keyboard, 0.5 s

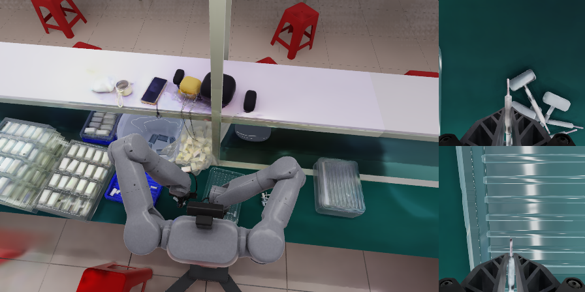R 48 1279 301, 10 99 -3, 24 1 97, 4. L -167 1271 369, 0 100 0, -99 0 12, 5. Camera 1334, 1 88 48, 100 -1 0

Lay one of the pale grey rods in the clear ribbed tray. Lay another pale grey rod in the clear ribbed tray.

R> f4 w1 q1 x4 L> r1 x5
